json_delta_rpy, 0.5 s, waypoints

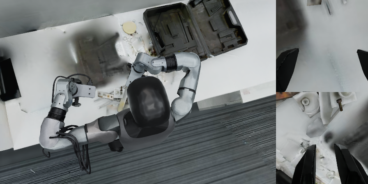R 200 -23 127, -13 9 -99, 58 81 0, 23. L 165 233 113, -7 -17 -98, -96 26 2, 82. Camera 0 133 1023, 14 -17 -97, -20 -97 14

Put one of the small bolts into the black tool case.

{"right": {"position": {"x": -23.4, "y": 63.8, "z": -12.8}, "rotation": {"roll": -2.7, "pitch": -3.1, "yaw": 23.4}, "grip": 0.27}, "left": {"position": {"x": 1.1, "y": 0.8, "z": 0.1}, "rotation": {"roll": 0.4, "pitch": -0.5, "yaw": -0.5}}}
